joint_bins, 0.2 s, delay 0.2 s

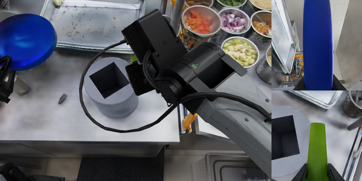R joints 45 88 85 -54 10 12, 296 -31 231, 51 25 -83, 49 -87 4, 24. L joints 35 56 10 48 53 -91, 290 318 212, 95 -32 2, -3 -1 100, 24. Camera 44 -37 667, 41 4 -91, 11 -99 0

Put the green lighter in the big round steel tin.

131 136 138 124 125 126 34 128 128 128 128 128 128 33
